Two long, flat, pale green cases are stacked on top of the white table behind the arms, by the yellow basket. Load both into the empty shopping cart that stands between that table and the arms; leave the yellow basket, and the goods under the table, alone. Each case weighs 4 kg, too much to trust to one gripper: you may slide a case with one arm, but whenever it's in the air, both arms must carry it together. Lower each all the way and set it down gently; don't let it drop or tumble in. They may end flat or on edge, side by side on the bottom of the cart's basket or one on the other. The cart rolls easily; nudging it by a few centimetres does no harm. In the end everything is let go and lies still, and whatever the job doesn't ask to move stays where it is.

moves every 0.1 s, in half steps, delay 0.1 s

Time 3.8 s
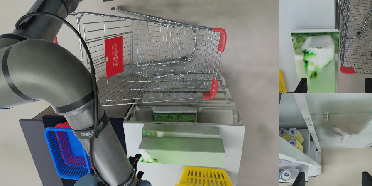C617 R583614383498588547600500505088 L473660100522598501489502599088

L519498494
hold
hold
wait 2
R508500501
R530496500501504498500
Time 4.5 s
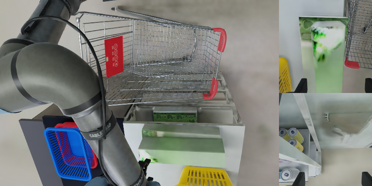C617 R583614383498588547600500505088 L476660099523597500488503599088

R562492499502510494500
R594486493501516492500
R622484484500520489500
R646480472500524487500
R663478454499526485500
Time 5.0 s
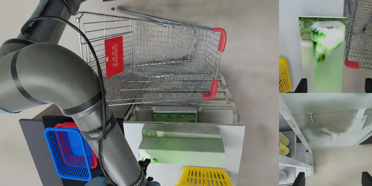C617 R605611380509588547600494493088 L476660099523597500488503599088

R674476437497528484500
R678476417495530483500
R674476399495532485500
R668476382493532485500
R652476372492530487500
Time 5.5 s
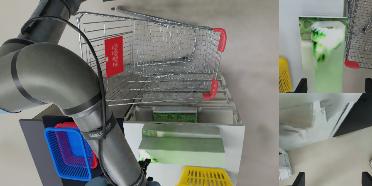C617 R644606361530587539594481470088 L476660099523597500488503599088

R633480365490528488500
R612480366491526490500
R591482376491524490500
R569486391492520493500
R549488416494514494500
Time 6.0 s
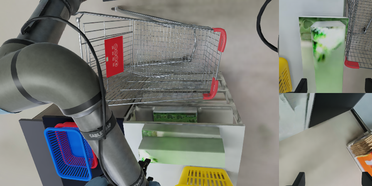C617 R669602332544586525584471454088 L476660099523597500488503599088

R528492446497508497500
R513496477
R504498495
hold
hold
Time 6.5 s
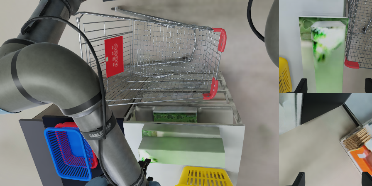C617 R673601325546586523582469451088 L476660099523597500488503599088

hold
R506500496500502500500
R519502477496504501500
R538506448491510501500
R556510414487516502500
R570514383484520503500
R578518354483524505500
R575522325480526508500
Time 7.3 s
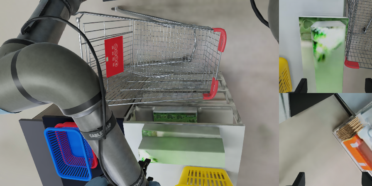C617 R684603308547588511577466446088 L476660099523597500488503599088

R567526301480528510500
R554530279481528512500
R536534264482530515500
R516536255484530515500
R492538257485528518500
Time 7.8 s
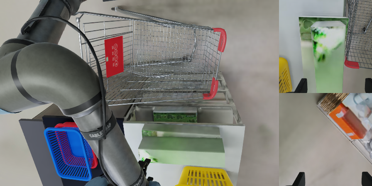C617 R697610254537592485565463434087 L476660099523597500488503599088

R471540267489526517500
R456538285492524516500
R445536310495522515500
R446530343497518514500
R453522381499514510500
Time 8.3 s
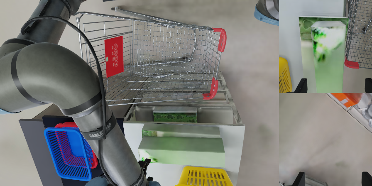C617 R687618207521594474556467424087 L476660099523597500488503599088

R468514429500508506500
R486506469
R496502492
hold
hold
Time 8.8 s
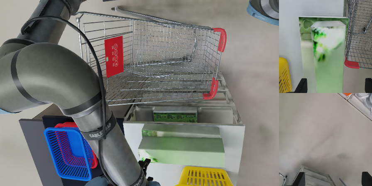C617 R684620198518595473555468423087 L476660099523597500488503599088

hold
R495504490
R483508460499504504500
R462514416497510508500
R436522371499514510500
R405530332500518513500
R372538305503522516500
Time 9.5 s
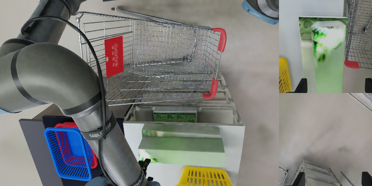C617 R673624177510595472550471419087 L476660099523597500488503599088

R336546288502526518500
R295556284506526519500
R358538362504516512500
R337542369507518511500
R294552364507522511500
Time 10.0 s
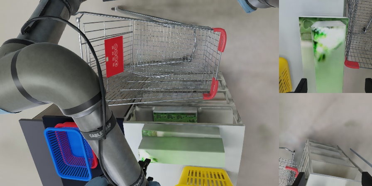C617 R639633139495597474539478411087 L476660099523597500488503599088

R314546380507520511500
R306548401507518509500
R274554408509518510500
R297550421508518507500
R306546443508516507500
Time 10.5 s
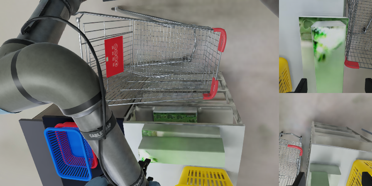C617 R586646112483597483525488404087 L476660099523597500488503599088

R290550457511516506500
R226568457514520507500
R271558480511516504500
R326544493508514503500
R392526499506508502500
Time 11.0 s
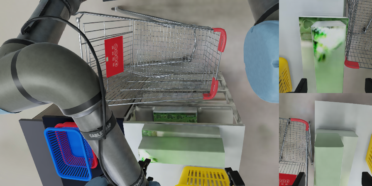C617 R539658106479597493513496401087 L476660099523597500488503599088

R453512500
R489504500
hold
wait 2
R501512498 L501512498
R501524496 L501524496
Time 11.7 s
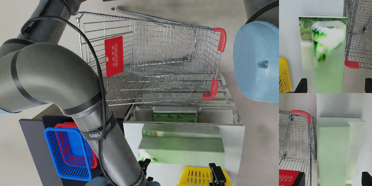C617 R533659106478597495512498401087 L476660099523597500488503599088

R501534496 L502534494
R501534496 L499534496
R501524498 L499522497
R501522496 L499522497
R501526496 L501526496
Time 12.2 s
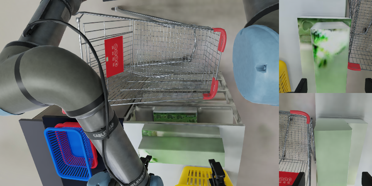C617 R533665105478597495512498401087 L476666098523597500488503599088

R501532496500498500500 L502534494
R501534496 L499534496500498500500
R501522498 L499522496
R501524498 L501524498
R501526498 L501526496
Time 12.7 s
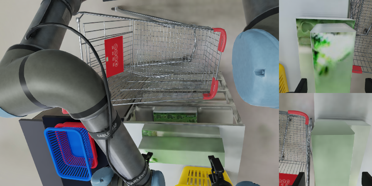C617 R534671105478597495512498401087 L476673097523597500488503599088

R501534496 L501532496
R501532496 L501532496
R501522498 L500522500
R502522501 L500522500
R502522501 L502522501
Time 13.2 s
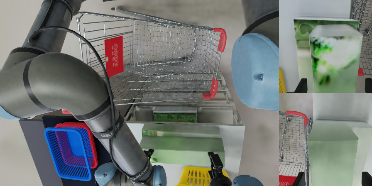C617 R534677104478597495512498401087 L476679097523597500488503599088

R503526499 L503524499
R501522498 L502522501
R501520498 L502520501
R500518500 L502520501
R500514500 L503516499
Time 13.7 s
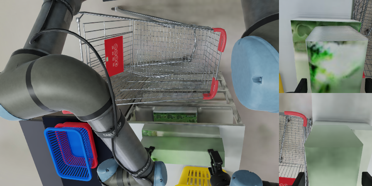C617 R534682104478597495513498401087 L476684097523597500488503599088

R500514500 L503514499
R500514500 L502512501
R500514500 L502512501
R500512500 L502512501
R500510500 L502512501
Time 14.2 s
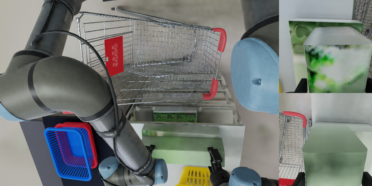C617 R534685104478597495513498401087 L476686096523597500488503599088

R500510500 L502510501
R500510500 L502508501
R501510498 L502508501
R500508500 L502508501
R500506500 L502508501
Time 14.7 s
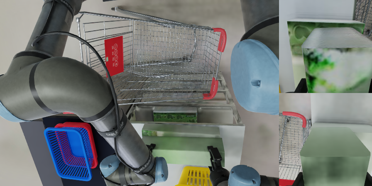C617 R534687104478597495513498401087 L476688097523597500488503599088

R502506501 L502506501
R501506498 L502506501
R500506500 L502506501
R500506500 L502506501
R500506500 L502506501
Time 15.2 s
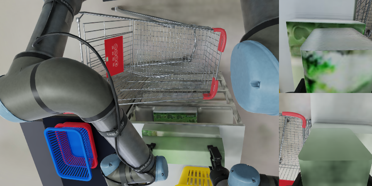C617 R534688104478597495513498401087 L476689097523597500488503599088

R500506500 L502506501
R500506500 L502508501
R500506500 L502508501
R501506498 L502506501
R500504500500500500460 L502504501500498500460
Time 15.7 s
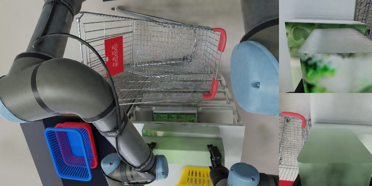C617 R534689104478597495513498401087 L476691097523597500488503599088

R500502500500500500460 L502502501500498500460
R500500500498500499460 L502502501500500500460
R501500498498500499460 L502500501500500500460
R501500498500500500460 L502500501500500500460
R500500500500500500460 L502500501500500500460
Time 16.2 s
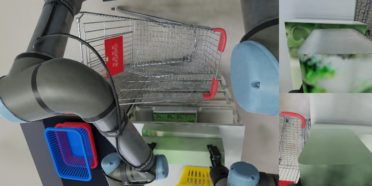C617 R534689104478597495513497401078 L476691097523597500487503599078

hold
hold
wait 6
R501490503 L501488503
R501478504 L502478505
R501468509 L501468509
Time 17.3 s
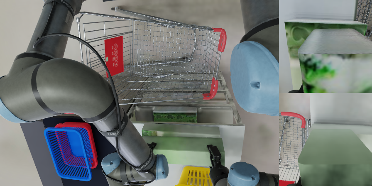C617 R534689105478597495513498401078 L476691097523597501487502599078

R499458508 L502458507
R500458513 L500456511
R498462516 L500460517
R499466521 L501464522
R499466521 L501464522
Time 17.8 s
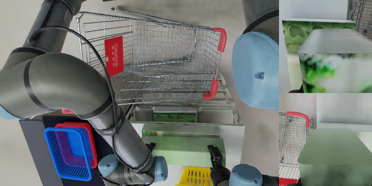C617 R534683108478597495513498401078 L476685101523597501487502599078

R500476513 L502474511
R499484504 L501482503
R501488498 L501488496
R501490498 L501488496
R501490498 L501488496
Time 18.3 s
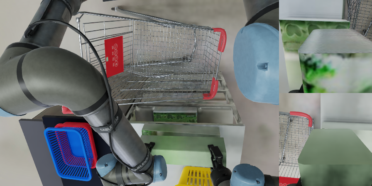C617 R534681110478597495513498401078 L476683103523597501487502599078

R501492498 L501488496
R501492498 L503490497
R501492498 L503492497
R501494498 L503494499
R501496498 L501496498
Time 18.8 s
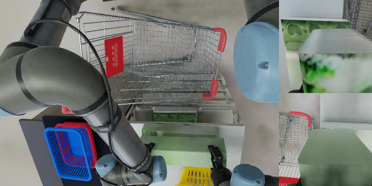C617 R534680110478597495513497401078 L476682103523597501487502599078

R498496499 L501496498
L501496498
L501496498
L501496498
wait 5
R495500509 L496500511
R489498517 L490500522
R484500526501502498490 L485500531500502500490
R485500524 L485502531
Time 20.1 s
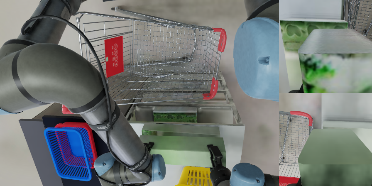C617 R532680112478597495512497401078 L474681105523597500488503599078

R485500524 L487502531503502499490
R484500526502502501490 L487502531
R485500524 L487502531503502499490
R486500521 L488504528
R488502521500502500490 L488506528500502500490
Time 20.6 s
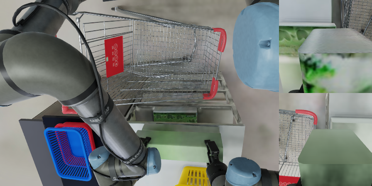C617 R529679118479598496511498401078 L471681112523597500489502599078

R486504521 L488508528
R485506524501504498490 L486510533501502498490
R485506524 L485510531
R485506524 L487510531503502499490
R487508525 L487510531
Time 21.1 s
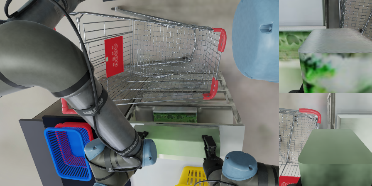C617 R526680123479598496509498400078 L468682118524597500491502600078

R485506524500502500490 L487510531503504499490
R489504517 L489508524
R491510514 L491514520
R491518514501502498490 L491520518
R489526519 L489528526
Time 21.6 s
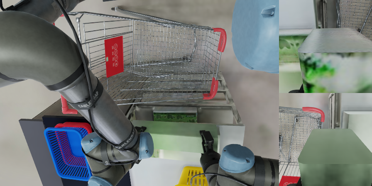C617 R523682127480598497508498400078 L465684123525597500493502600078

R489524517 L489528524
R489524517 L491528524500502500490
R489522517500502500490 L489526524
R489524517 L491526524
R493520514 L493522519
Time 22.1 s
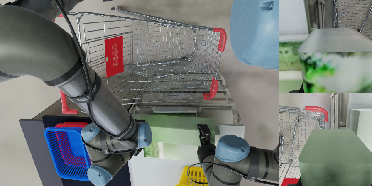C617 R521687131480598497507498400078 L463690127525597499494502600078

R493522513 L494524517
R494524511 L495528515503500499490
R492532512500502500490 L492534516
R494532511 L495536515
R494536511 L494540517502502501490
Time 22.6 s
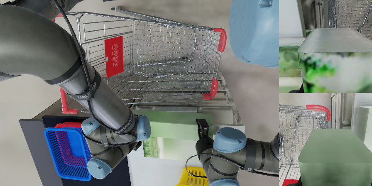C617 R519692133480598497506498400078 L461695130526597500494502600078

R494536511 L494540517
R493536513 L491540518
R494530511503502499490 L495532515
R495530509 L495532515
R495534509 L495534513
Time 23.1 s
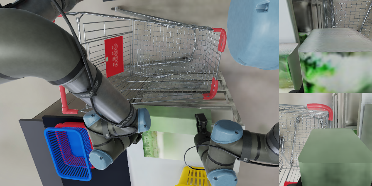C617 R518698135481598497505498400078 L460701132526597499495502600078

R494538511 L495540515
R494538511 L495540515503502499490
R494536511 L494540517
R495536513 L494540517
R495536513 L494540517
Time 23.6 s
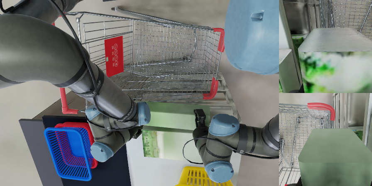C617 R517705137481598497504498400078 L459708135526597499496502600078

R497532509 L495534513
R495532509 L493534514
R495532509501502498490 L495534515
R494538511 L494540517
R496538511 L494540517
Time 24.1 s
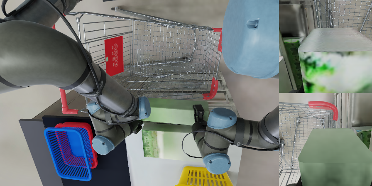C617 R516711139481598498504498400078 L458714137526596499496502600078

R496538511 L494540517
R493536513 L493540519
R494536511 L494540517502502501490
R497530509 L494534517
R497530509 L495534515
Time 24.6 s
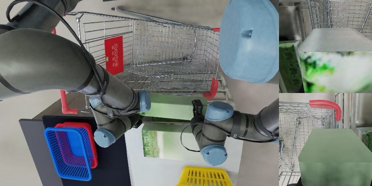C617 R514717141482598498503498400078 L457721139526596499497502600078

R496532511502502501490 L495534515
R493538513 L494540517
R494538511 L493540519
R493538513 L493540519
R495536513 L493540519503500499490
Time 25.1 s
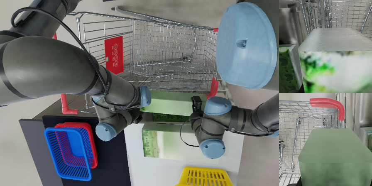C617 R513724143481598498502498400078 L455727141526596498498502600078

R495536513 L494538517
R496530511 L494534517
R495532509 L494532517
R494532511501502498490 L494534517
R496538511 L493540519
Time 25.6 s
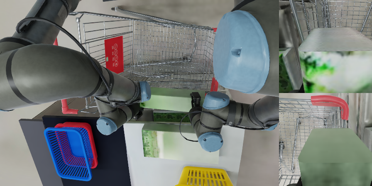C617 R512730145481598498502498400078 L454733143527596499498502600078

R496536511 L493540519503502499490
R495536513 L493540519
R495536513 L493538519
R495538513 L493538519
R496532511 L494532517
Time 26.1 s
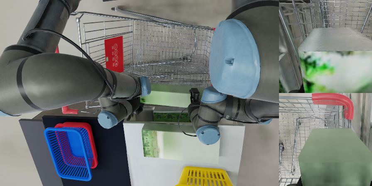C617 R511737147482598498501498400078 L453740146528596498499502600078

R496532511 L494534517
R496532511503502499490 L493534519
R495536513 L493540521
R495536513 L493538521
R496536511 L493538519504502501490
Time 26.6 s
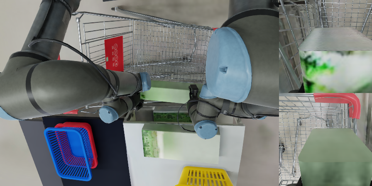C617 R510743149482598499501499400078 L452747148528596498499502600078

R495538513 L493538521
R495536513 L493538519
R498530512 L493534519
R496530511 L493534519
R496532511 L493534519
